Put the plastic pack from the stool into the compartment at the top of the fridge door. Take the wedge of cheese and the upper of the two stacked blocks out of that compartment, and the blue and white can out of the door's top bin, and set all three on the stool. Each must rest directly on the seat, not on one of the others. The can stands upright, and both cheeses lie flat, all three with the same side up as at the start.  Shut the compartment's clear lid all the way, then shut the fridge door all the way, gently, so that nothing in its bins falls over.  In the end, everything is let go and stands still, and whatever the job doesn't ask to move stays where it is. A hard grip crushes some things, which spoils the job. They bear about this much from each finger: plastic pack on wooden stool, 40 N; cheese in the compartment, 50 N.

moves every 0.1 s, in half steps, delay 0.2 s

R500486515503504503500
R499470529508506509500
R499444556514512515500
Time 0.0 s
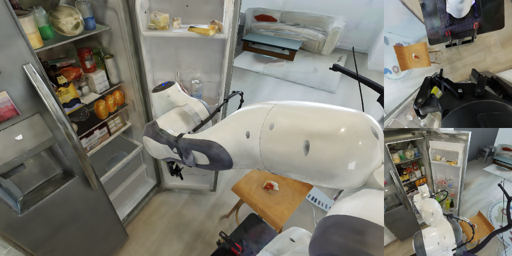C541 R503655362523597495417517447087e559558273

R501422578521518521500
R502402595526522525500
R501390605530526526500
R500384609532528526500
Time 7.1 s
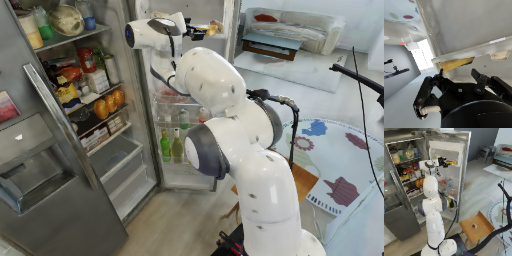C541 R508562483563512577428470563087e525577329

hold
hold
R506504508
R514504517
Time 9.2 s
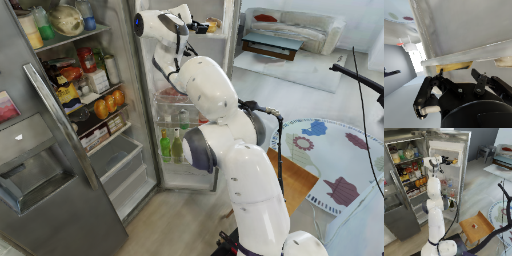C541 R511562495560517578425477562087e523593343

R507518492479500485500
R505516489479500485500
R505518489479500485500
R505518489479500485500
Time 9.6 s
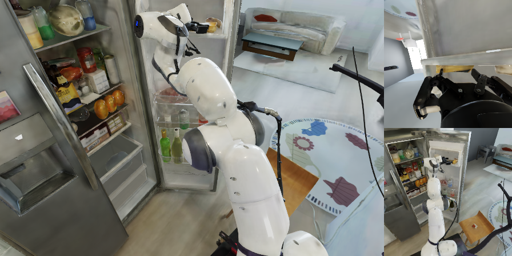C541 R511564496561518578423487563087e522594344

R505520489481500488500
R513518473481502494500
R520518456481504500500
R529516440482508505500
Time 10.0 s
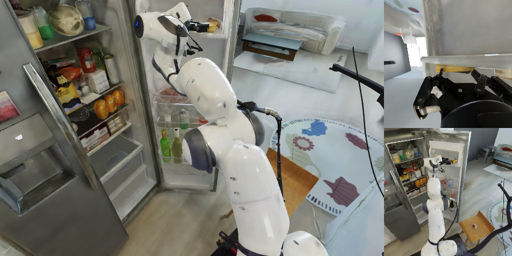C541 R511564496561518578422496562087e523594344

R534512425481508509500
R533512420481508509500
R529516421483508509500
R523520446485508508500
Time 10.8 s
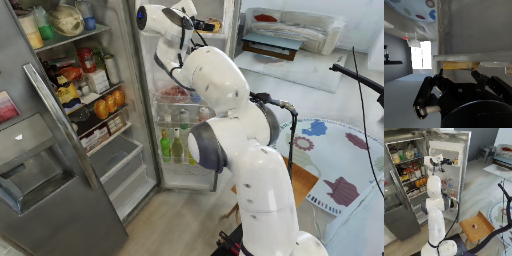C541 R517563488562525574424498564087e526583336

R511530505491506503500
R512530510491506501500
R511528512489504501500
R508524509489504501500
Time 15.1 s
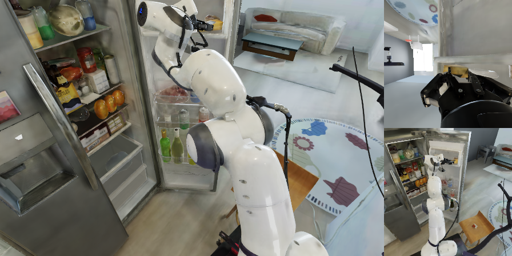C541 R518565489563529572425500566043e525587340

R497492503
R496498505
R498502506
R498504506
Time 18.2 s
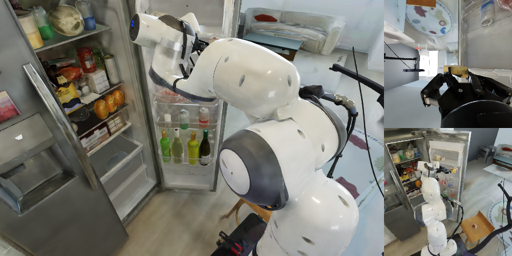C541 R522577451566539564429503571043e539561306

R544584501508496502490
R542582500508496502490
R540580500508496502490
R539580502508496502490
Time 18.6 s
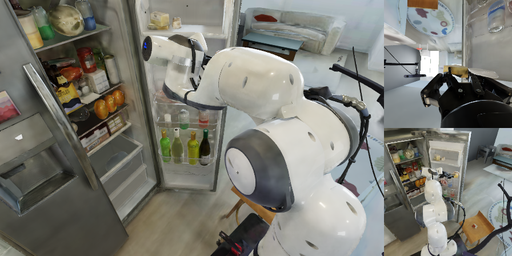C541 R529591452567539563430503572043e542560304

R541580502508496502490
R541580502508496502490
R541580502507494504490
R539582504507494504490
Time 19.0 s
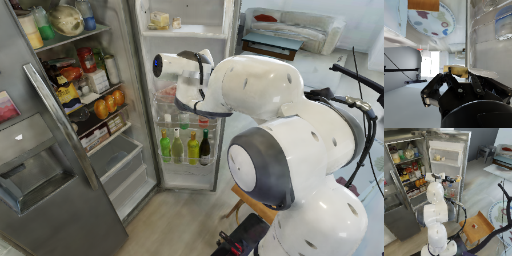C541 R536604453568538563431503572043e543560304

R539580504507496504490
R536582505505496504490
R536584507505496504490
R535586509505496504490
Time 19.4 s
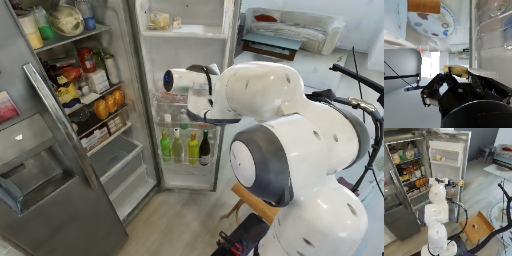C541 R543616453568538563431503572043e544560305

R536586511505496504490
R536588511505496504490
R536586511505496504490
R537588509505496504490
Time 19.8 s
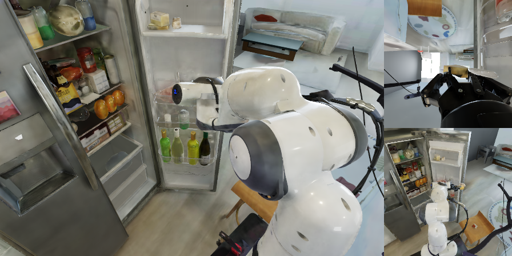C541 R549629453568539563431503572043e544561308

R537588509505496504490
R537586509505496504490
R537586509505496504490
R537588509505496506490
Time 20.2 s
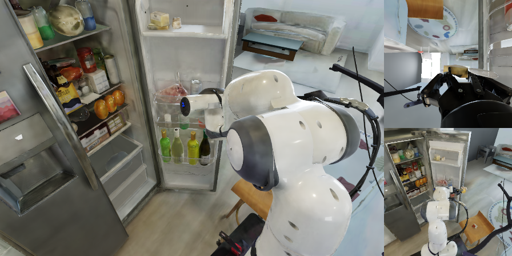C541 R556642454568538563431503572043e544563312

R535588509505496506490
R537588507505496506490
R537588507505496506490
R537588507505498506490
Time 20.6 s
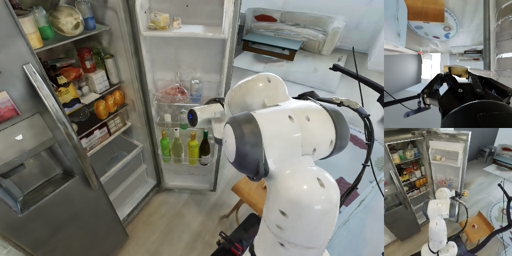C541 R563655455568538563431503572043e543565318

R537590507503498505490
R537590507503496505490
R537590507503496505490
R539590510504496507490
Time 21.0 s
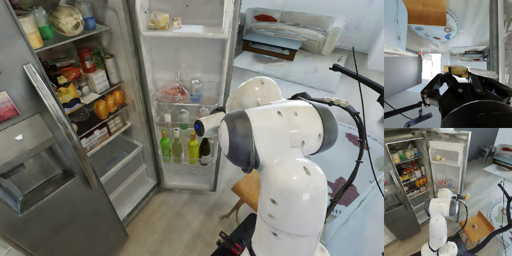C541 R569668455568538563431503573043e543569324

R539590510504496507490
R538588512504496507490
R540588514503496505490
R539588516503496505490
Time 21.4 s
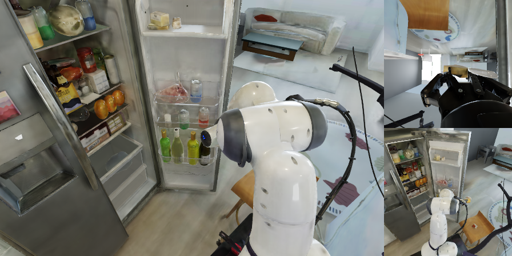C541 R576681454568538563431503572043e543573330

R539588516502496507490
R539592516502496507490
R540592514502496507490
R540592514502496507490
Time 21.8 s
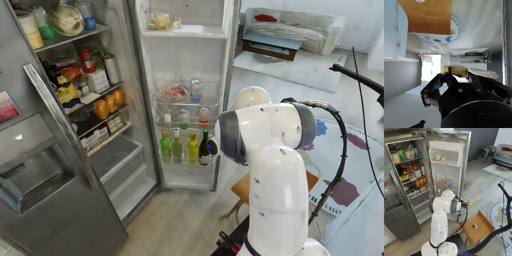C541 R583693454568538563431503572043e543579337

R538594514502496507490
R538596514502496507490e530560551
R538596514502496507490e537560549
R536598513504498507490
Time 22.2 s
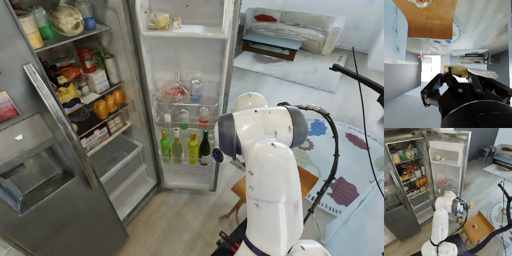C541 R590706454567539563430504572043e544586344

R534596513505498506490
R529594513505498504490
R523596513505498504490e552572541
R521598515508498502490e561574540
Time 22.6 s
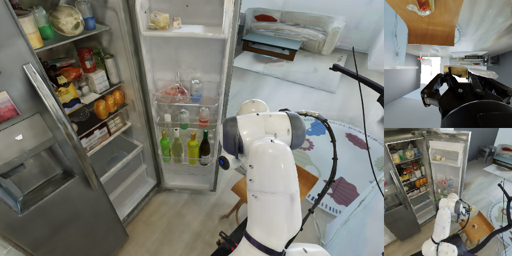C541 R596720454566541563430503571043e548595351

R523598513507500504490
R526600510507500504490
R522600511507500504490e558584528
R515600513507498504490e559586525
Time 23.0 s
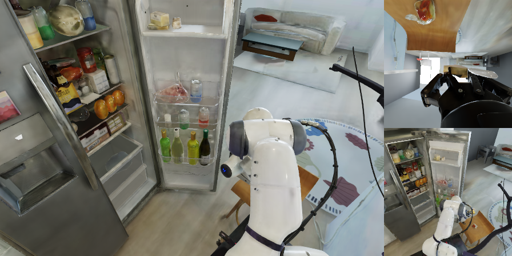C541 R600733454566540564429504571043e555605356

R511604512507500504490
R514604510505500504490
R511602512506500502490e552598514
R505602512508498502490e556604509
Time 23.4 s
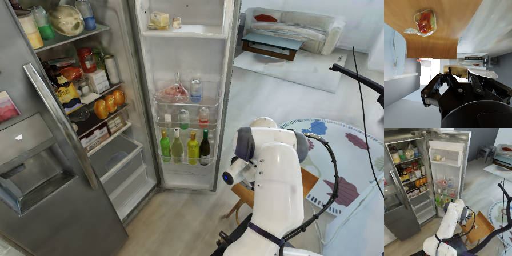C541 R604747454566540564429503571042e562616360

R505606510508500502490
R510606507
R505604510e544614495
R498596512e543610490
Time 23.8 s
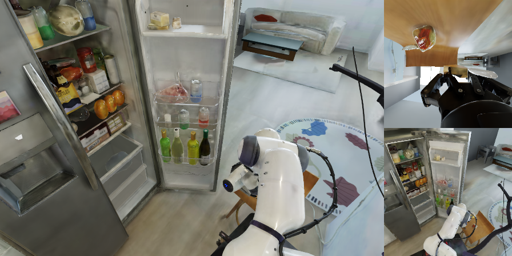C541 R605762454566539565429502571042e568629361

R496578511
R502566507
R501556509504498499490
R497548510e521564486
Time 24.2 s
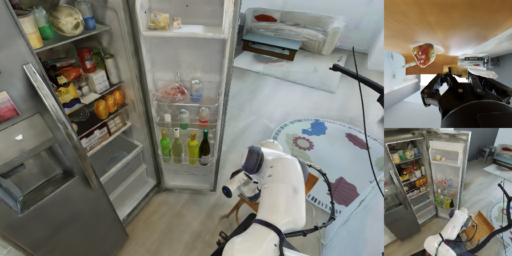C541 R606775454566538565429501571042e572643361

R493542508e521558486
R497538503
R499528502
R499524502
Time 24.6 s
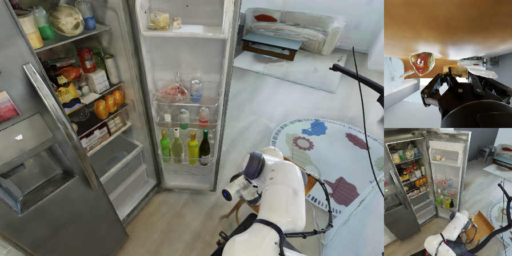C541 R606781455565537566429501570042e574650360

R495522503
R493524502
R491528501
R492524500
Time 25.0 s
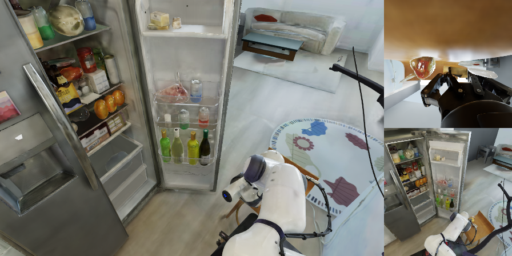C541 R606783455566537566429501570042e574654359

R492520500
R491514501
R491510501
R491508501
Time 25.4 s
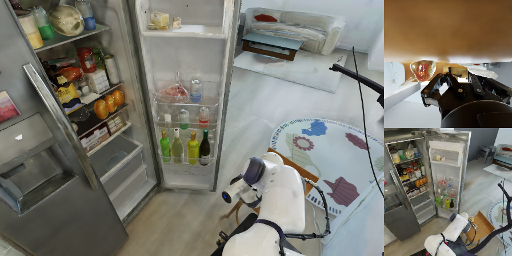C541 R607786455566537566429501571042e574656358

R491508501
R492508500
R496506499
R501504498
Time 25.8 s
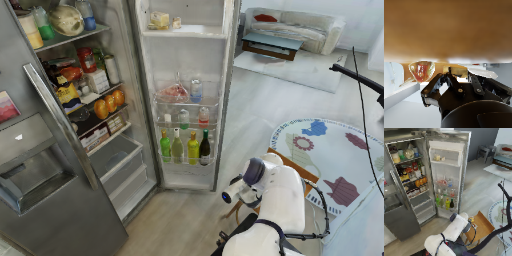C541 R606786456565537566429501570042e574657358

hold
hold
hold
hold
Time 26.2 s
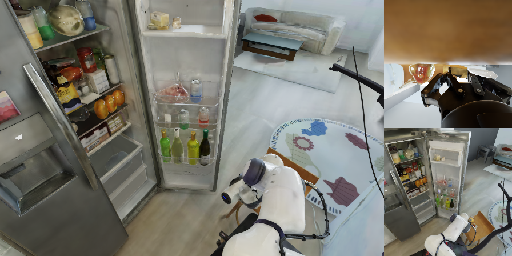C541 R605787455565537566429500570042e574658358

hold
R498498499501500498540
R498498499501500498540
R500498500501500498540
